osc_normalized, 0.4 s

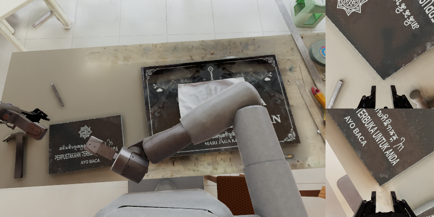R 170 141 66, 3 25 -97, 85 -51 -10, 27. L 351 484 40, -1 -15 -99, -83 55 -7, 28. Camera 156 -17 855, 26 0 -96, -6 -100 -2

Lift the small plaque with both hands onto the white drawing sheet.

[-0.014, 0.019, -0.090, -0.002, 0.002, 0.001, 0.19, -0.002, 0.000, -0.001, 0.000, 0.000, 0.000, 0.20]
